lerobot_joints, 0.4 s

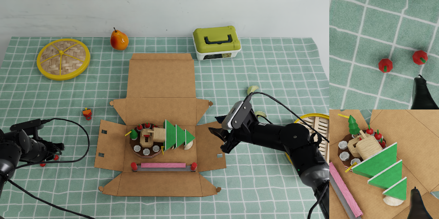R joints 1 73 -48 57 48 -84, 301 -154 196, 46 64 -62, 81 -59 -1, 35. L joints 16 78 -44 -2 47 2, 252 365 80, 20 5 -98, 25 -97 0, 24. Camera 0 -3 851, 47 0 -88, 0 -100 0
{"right_j1.pos": 1.1, "right_j2.pos": 72.9, "right_j3.pos": -47.6, "right_j4.pos": 56.7, "right_j5.pos": 48.1, "right_j6.pos": -84.4, "right_grip.pos": 35, "left_j1.pos": 15.5, "left_j2.pos": 78.3, "left_j3.pos": -44.1, "left_j4.pos": -1.6, "left_j5.pos": 47.3, "left_j6.pos": 1.9, "left_grip.pos": 24}

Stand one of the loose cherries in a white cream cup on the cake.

{"right_j1.pos": 1.1, "right_j2.pos": 72.9, "right_j3.pos": -47.6, "right_j4.pos": 56.7, "right_j5.pos": 48.1, "right_j6.pos": -84.4, "right_grip.pos": 35, "left_j1.pos": 15.4, "left_j2.pos": 80.4, "left_j3.pos": -42.7, "left_j4.pos": -1.7, "left_j5.pos": 43.9, "left_j6.pos": 2.0, "left_grip.pos": 24}
